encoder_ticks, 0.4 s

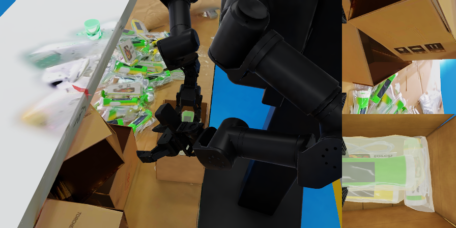R joints -64 -8 110 -111 -78 65 -27, 142 71 149, -3 21 -98, 98 18 0, 40. L joints 70 23 13 -140 20 12 2, 239 277 256, 81 -13 -58, -16 -99 0, 95. Camera -46 796 1082, 21 -61 -76, -94 -33 0
1321,1958,3299,790,1160,2790,1745,40,2839,2309,2195,451,2281,2188,2070,95

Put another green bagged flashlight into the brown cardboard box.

1392,1966,3346,881,1315,2740,1839,0,2839,2309,2195,451,2281,2188,2070,95
